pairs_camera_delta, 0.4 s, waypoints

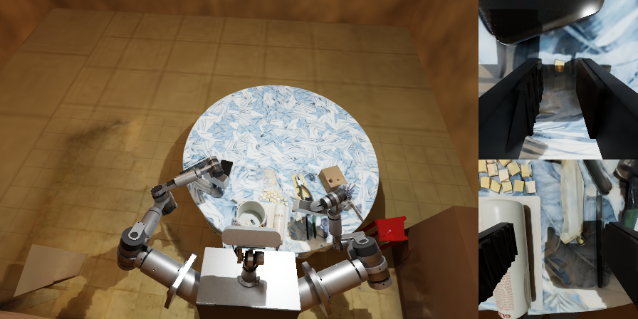R 314 260 1280, -9 30 95, 98 22 3, 71. L -123 158 1451, 1 52 85, 84 45 -29, 28. Camera 1351, -1 -51 -86

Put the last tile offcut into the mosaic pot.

R: position x=-2 y=-2 z=-1 rotation rx=-0.3 ry=-0.1 rz=-0.3 grip=-1 | L: position x=+0 y=+4 z=+8 rotation rx=-0.1 ry=+0.3 rz=+0.5 grip=-2
